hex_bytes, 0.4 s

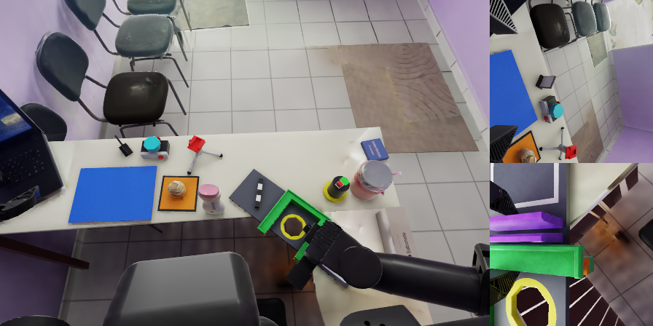R 228 895 196, 21 94 27, -78 0 62, 57. L -520 640 276, 29 58 76, 93 0 -36, 103. Camera 919, 0 89 45, 100 0 0

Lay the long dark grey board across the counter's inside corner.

8117F080580B8028162A9800800800800800800000
